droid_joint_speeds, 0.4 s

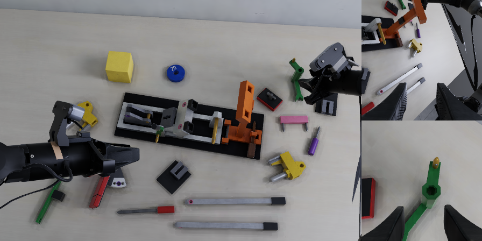R joints -12 134 -99 52 50 -93, 542 -289 66, 46 50 -74, 75 -66 2, 39. L joints -7 61 -48 -61 60 26, 218 104 296, 34 -80 -49, -37 -59 72, 31. Camera -1 -14 951, 40 4 -91, 10 -99 0

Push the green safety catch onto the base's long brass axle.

[0.00, 0.06, -0.07, 0.01, 0.03, 0.03, 0.60, 0.00, 0.00, 0.00, 0.00, 0.00, 0.00, 0.68]
